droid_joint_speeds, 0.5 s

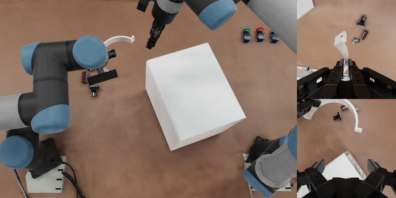R joints -199 -77 70 -93 -77 -33, 367 9 429, -1 28 -96, 96 -28 -9, 85. L joints -200 -103 105 -86 -60 80, 315 206 368, 47 16 -87, -32 95 0, 9. Camera -96 24 1029, 36 0 -93, -1 -100 0

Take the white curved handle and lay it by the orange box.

[0.05, 0.46, -0.49, -0.05, 0.15, -0.55, 0.00, 0.00, 0.00, 0.00, 0.00, 0.00, 0.00, 1.00]
